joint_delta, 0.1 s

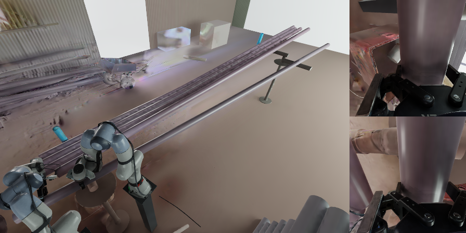R joints 8 10 22 -147 -86 170 38, 383 13 -166, 39 9 -92, -89 27 -35, 88. L joints 4 44 -18 -91 26 82 -92, 471 268 -163, -67 40 -62, -61 16 77, 88. Camera -697 109 1242, 44 -60 -67, -81 -59 0

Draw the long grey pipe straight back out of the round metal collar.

R497477508483565505449500 L488510501544502470511501
